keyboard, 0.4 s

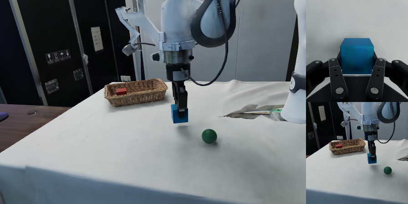R 65 289 606, 0 100 0, -5 0 100, 50. Camera 350, -3 38 93, 100 9 0

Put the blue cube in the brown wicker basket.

> a17 r22 w47 q1 x40
